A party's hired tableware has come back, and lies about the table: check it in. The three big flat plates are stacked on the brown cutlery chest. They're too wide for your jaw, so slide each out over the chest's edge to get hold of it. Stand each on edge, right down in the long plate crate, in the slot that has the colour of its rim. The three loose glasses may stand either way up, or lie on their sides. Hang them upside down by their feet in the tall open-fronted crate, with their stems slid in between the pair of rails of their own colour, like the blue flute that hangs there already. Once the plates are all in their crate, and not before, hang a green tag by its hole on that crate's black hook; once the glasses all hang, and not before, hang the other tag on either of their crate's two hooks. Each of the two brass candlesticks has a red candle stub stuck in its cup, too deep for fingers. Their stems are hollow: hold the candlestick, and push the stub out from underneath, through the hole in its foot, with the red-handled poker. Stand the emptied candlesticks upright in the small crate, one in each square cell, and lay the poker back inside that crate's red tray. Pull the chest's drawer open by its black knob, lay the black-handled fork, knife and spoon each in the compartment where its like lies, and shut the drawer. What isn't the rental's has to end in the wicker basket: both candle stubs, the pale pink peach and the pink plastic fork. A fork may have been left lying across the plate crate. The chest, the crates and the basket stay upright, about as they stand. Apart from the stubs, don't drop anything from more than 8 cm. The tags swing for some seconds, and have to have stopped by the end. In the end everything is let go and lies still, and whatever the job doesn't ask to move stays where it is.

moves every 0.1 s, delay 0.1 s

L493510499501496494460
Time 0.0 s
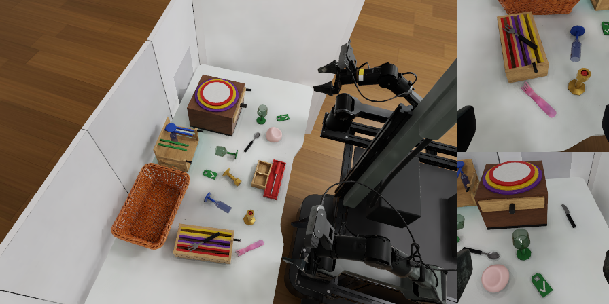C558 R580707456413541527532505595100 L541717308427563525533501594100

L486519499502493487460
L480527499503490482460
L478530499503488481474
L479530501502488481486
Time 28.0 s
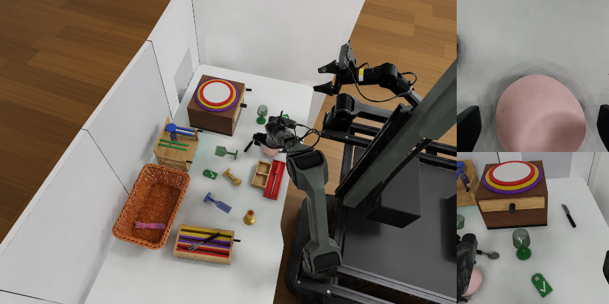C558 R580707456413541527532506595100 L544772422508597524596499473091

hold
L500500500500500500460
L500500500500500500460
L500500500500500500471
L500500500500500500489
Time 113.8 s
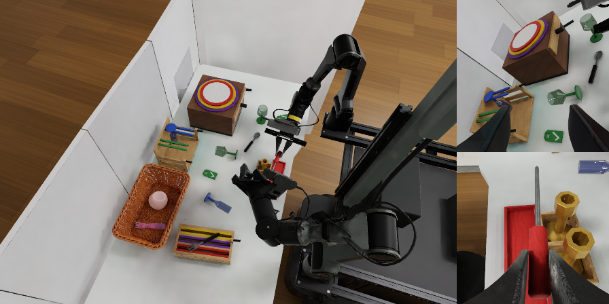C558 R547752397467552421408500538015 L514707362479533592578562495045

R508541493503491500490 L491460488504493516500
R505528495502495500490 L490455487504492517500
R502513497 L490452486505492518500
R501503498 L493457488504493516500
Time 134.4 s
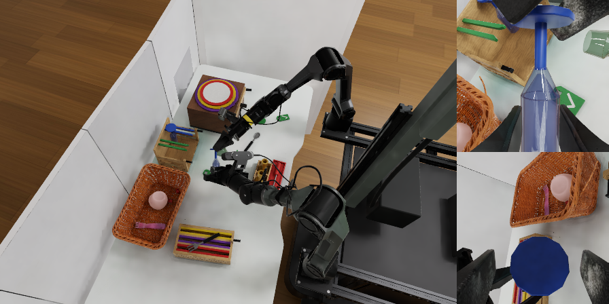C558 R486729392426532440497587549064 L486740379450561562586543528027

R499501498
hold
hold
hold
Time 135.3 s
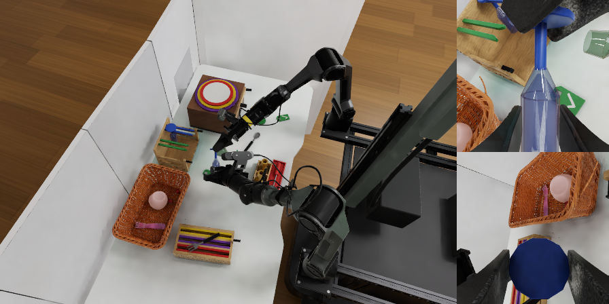C558 R485730391426532441497587550042 L486740379450561562586543528027

R501500500499500500460
R501500500499500500460
hold
hold
hold
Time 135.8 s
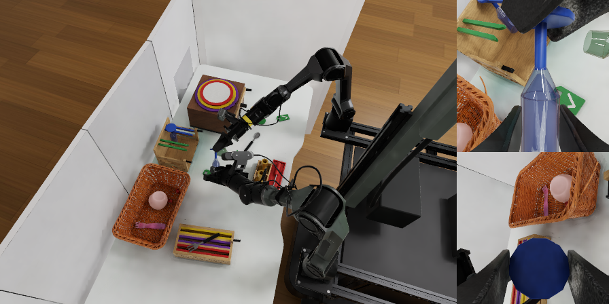C558 R485730391426532441497587550042 L486740379450561562586543527027

hold
hold
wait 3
L500500500500499500524
L500499500500500500524
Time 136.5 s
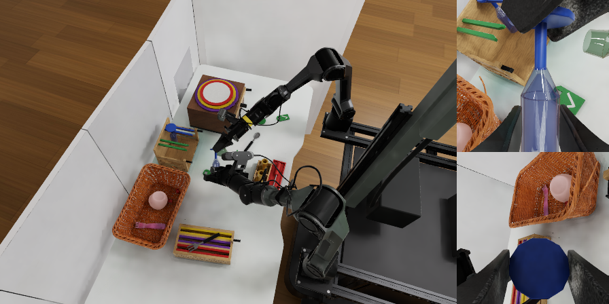C558 R486730391426532441497587550042 L486740379450561562586543527029

L500499499500500500520
hold
hold
hold
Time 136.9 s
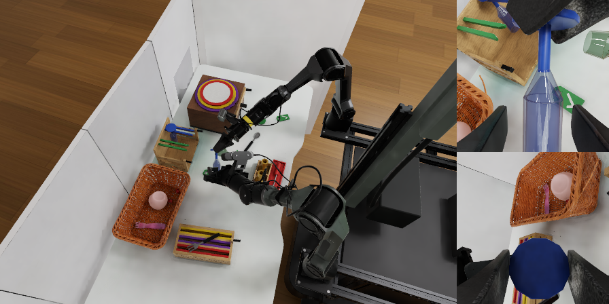C558 R486730391426531440497587549042 L486740379450561562586542529050

hold
hold
hold
hold
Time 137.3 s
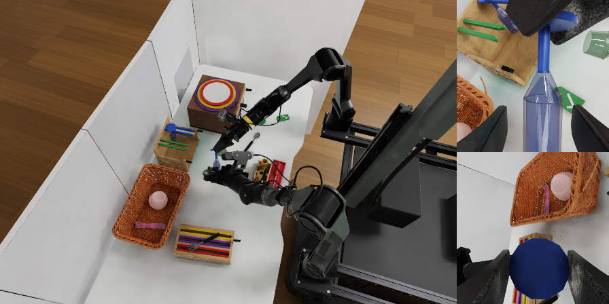C558 R486730391426531440497587549042 L486739379450560562586543528050

hold
L507493490
L515484481
R493504506508502500490 L518481472500495498500
R488507511516504499490 L518484468500491496500
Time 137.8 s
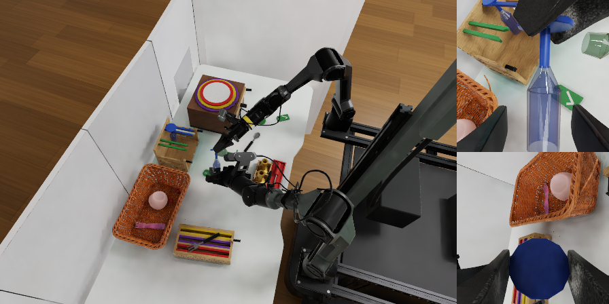C558 R486730391426532441498587550042 L489735375449560562586543528050

R485511516522506498490 L514489465500485493500
R486514518525506498490 L512493463501482492500
R487515519525505498490 L509495459501479490500
R487515520525505497490 L509496456502478489500
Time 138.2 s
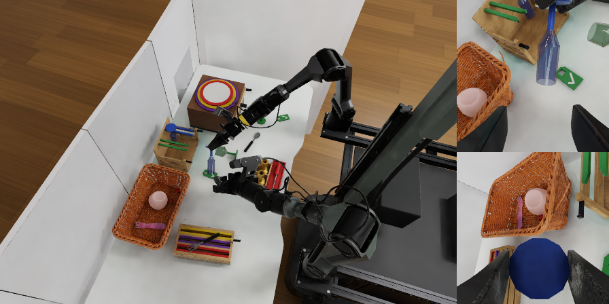C558 R481733396423545454503574567042 L493730364443562555582539541050

R492511514518503498490 L506499470501484491500
R492510514518503498490 L506499469501484491500
R491510516520504498490 L507498464502483490500
R492508513516503498490 L506499470501487491500
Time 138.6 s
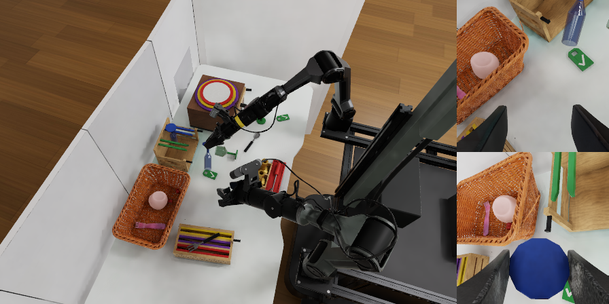C558 R477736401423555468508559581042 L495727353438565544575532558050

R491508515517503498490 L507499468501487490500
R489509517519504498490 L508498465502485489500
R490508515516503498490 L507497471502487491500
R490508517517504497490 L508496469502487491500
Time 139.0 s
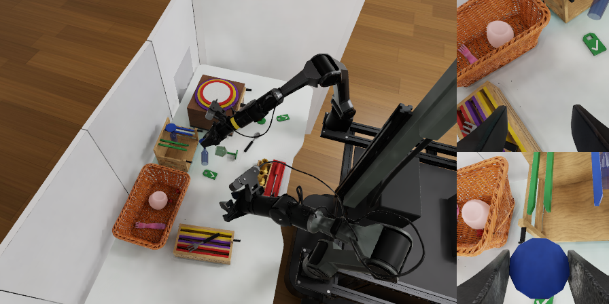C558 R474739406423561482512543590042 L497726342438570535567523570050

R489508520519504497490 L508495465502486490500
R491506517516504498490 L506494471502488492500
R492506519516504497490 L507493470503488491500
R491506522518504497490 L507490467504486491500
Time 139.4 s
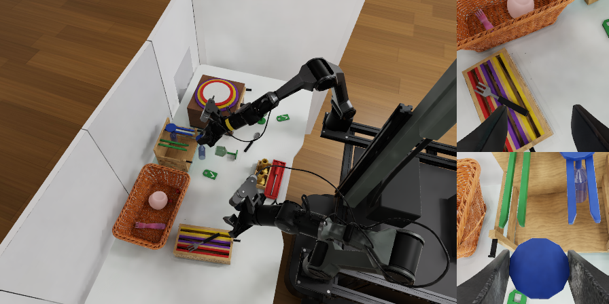C558 R470741411424565496517526595042 L500725331440575527557516581050

R493504520516503498490 L506491472503489492500
R493504520516503498490 L507491473503488492500
R493504519515503498490 L506492473503489492500
R493503518514503498490 L507491473503489493500
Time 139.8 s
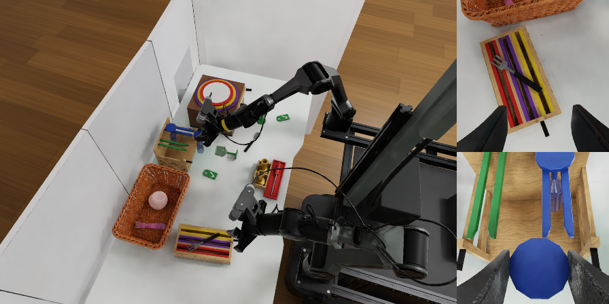C558 R468743417426567509521511597042 L502722320443580521545509589050

R496502514510502499490 L505493484503493495500
R498501509506501499490 L504494488503495496500
R499499505504500500490 L503494489503495496500
R499499503 L503493489502495497500
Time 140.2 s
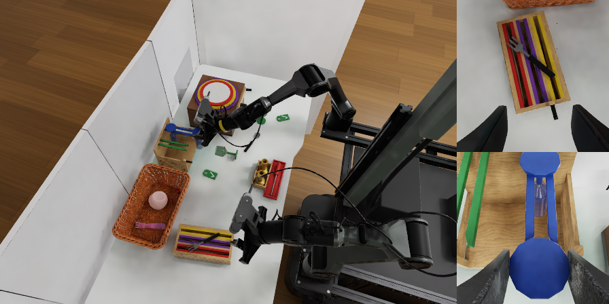C558 R466744420427567516523502597042 L504721313446583517536504593050

R500499502 L503493491502496497500
R500499502 L503494493502497498500
R500499502 L502495494502497498500
L502495495502498498500
